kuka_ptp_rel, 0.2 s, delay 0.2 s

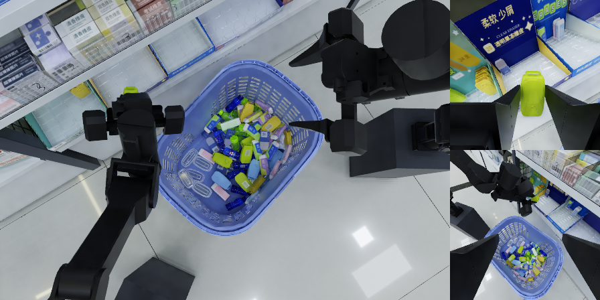R joints -1 70 73 -44 0 -1, 197 -86 581, 43 63 -65, 83 -55 1, 86. L joints 17 104 47 25 -23 7, 401 142 377, 85 -18 -49, -37 -87 -32, 30. Camera 121 85 1058, 13 -8 -99, -53 -85 0

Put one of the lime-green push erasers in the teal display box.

L: PTP_REL {A1 5.35, A2 4.30, A3 0.19, A4 5.99, A5 -0.31, A6 -6.72}
L: GRIP(25.2)
